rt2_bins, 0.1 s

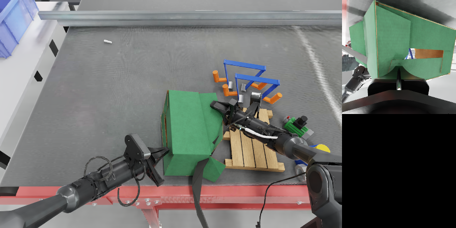R 427 -199 147, 74 65 -16, 0 24 97, 3. L 293 -16 126, 48 -83 -29, 87 50 1, 0. Camera 0 -9 746, 57 -5 -82, -10 -99 -1

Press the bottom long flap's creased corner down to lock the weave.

0 128 128 128 128 128 128 255 128 130 128 129 129 128 255
